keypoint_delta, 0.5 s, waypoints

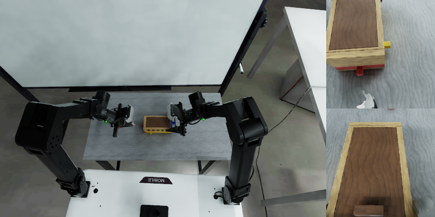R 36 805 397, -82 57 -2, -1 2 100, 72. L -139 790 379, 74 67 -2, -1 -1 -100, 0. Camera 817, 1 86 51, 100 -1 0

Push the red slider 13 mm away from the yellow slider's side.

R497503501506511516508509491 L512508502499501502498501502
